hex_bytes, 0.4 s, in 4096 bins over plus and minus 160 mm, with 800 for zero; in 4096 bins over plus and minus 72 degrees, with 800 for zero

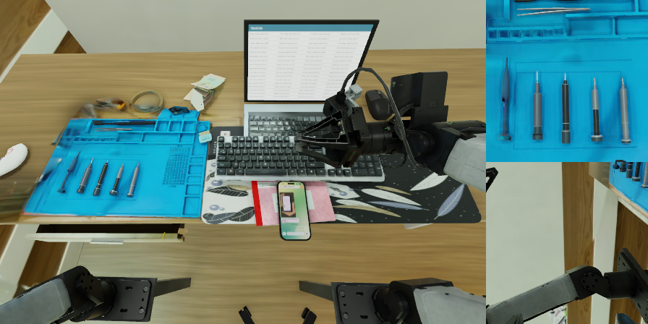R 106 336 209, -99 13 3, 13 99 -1, 37. L -385 237 196, -1 85 53, 100 2 -2, 43. Camera 551, -1 89 45, 100 1 0

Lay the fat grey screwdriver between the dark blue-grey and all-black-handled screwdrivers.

8008008008008008009D68057FD7FD7FD8037FF8E0
